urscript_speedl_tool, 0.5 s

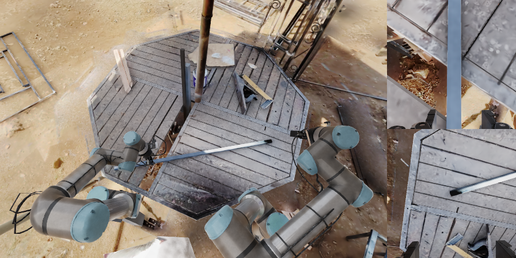R 505 875 459, 5 87 48, -99 -1 13, 87. L -252 1233 483, 17 99 3, 19 -1 -98, 56. Camera 1298, 0 87 49, 100 0 0

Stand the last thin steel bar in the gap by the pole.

speedl(in_tool([0.000, 0.000, 0.000, 0.00, 0.00, 0.00]), a=5) # right
rq_move(1) # right
speedl(in_tool([-0.013, -0.006, 0.077, 0.01, 0.00, 0.02]), a=5) # left
rq_move(94) # left
